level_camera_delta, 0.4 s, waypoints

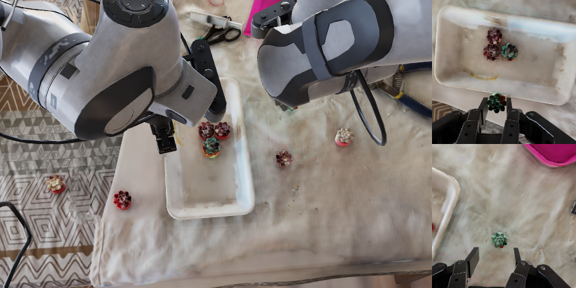R 163 790 443, 0 100 0, 85 0 52, 54. L -74 765 355, 1 100 3, 25 3 -97, 31. Camera 849, 2 92 40, 100 -2 0

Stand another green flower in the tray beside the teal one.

R504499497501500500499 L519511500497516501487
